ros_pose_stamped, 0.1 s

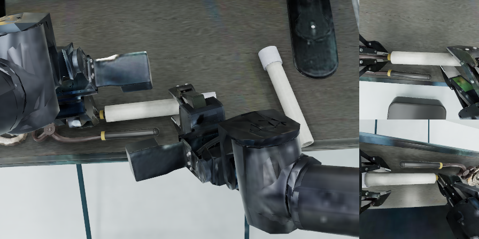R 538 -13 48, 70 31 -65, 67 5 74, 41. L 533 137 38, 9 -13 -99, -100 -5 -8, 9. Camera 142 11 925, 39 -2 -92, -6 -100 0
right_pose: {position: {x: 0.5377, y: -0.0132, z: 0.0477}, orientation: {x: 0.579, y: 0.699, z: 0.376, w: 0.188}}
right_gripper: {position: 0.0407}
left_pose: {position: {x: 0.5328, y: 0.1375, z: 0.0383}, orientation: {x: 0.722, y: -0.688, z: 0.076, w: 0.018}}
left_gripper: {position: 0.0087}

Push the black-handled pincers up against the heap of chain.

right_pose: {position: {x: 0.5371, y: -0.0160, z: 0.0474}, orientation: {x: 0.578, y: 0.700, z: 0.373, w: 0.188}}
right_gripper: {position: 0.0413}
left_pose: {position: {x: 0.5336, y: 0.1397, z: 0.0382}, orientation: {x: 0.722, y: -0.688, z: 0.076, w: 0.017}}
left_gripper: {position: 0.0000}
